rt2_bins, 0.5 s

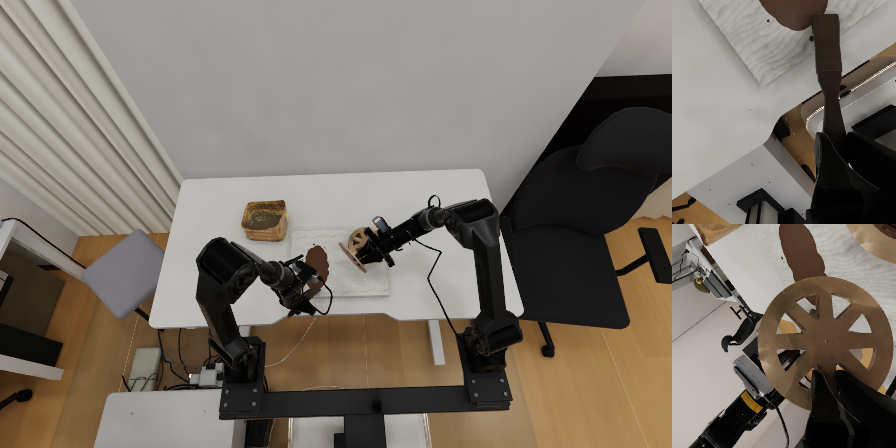R 275 -15 166, -28 84 -47, -48 -54 -69, 14. L 151 181 113, 0 0 -100, -57 -82 0, 19. Camera -189 45 1166, 51 1 -86, -3 -100 -3

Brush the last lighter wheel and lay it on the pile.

0 128 128 128 128 129 128 255 161 96 129 113 109 91 255
